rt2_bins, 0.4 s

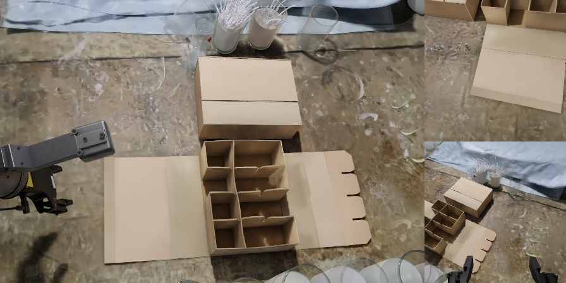R 264 -422 433, 75 32 -58, 39 -92 0, 70. L 424 283 135, 20 -33 -92, -97 -21 -13, 52. Camera 163 192 859, 40 -21 -89, -14 -97 17

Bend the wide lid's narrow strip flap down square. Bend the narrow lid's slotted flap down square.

0 128 128 128 128 128 128 0 127 114 97 150 146 103 79
